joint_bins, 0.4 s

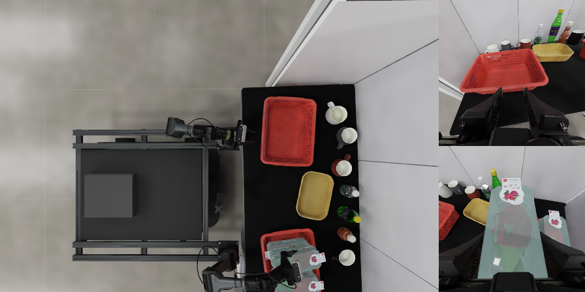R joints 6 66 -83 5 69 -6, 293 -250 329, 68 17 -71, 23 -97 -1, 85. L joints -12 0 -30 6 63 2, 108 307 187, 87 -8 -49, -14 -99 -9, 41. Camera -14 244 2011, -2 1 -100, 100 -1 -2

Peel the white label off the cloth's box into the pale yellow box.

168 130 127 124 128 135 190 78 138 128 156 128 126 103
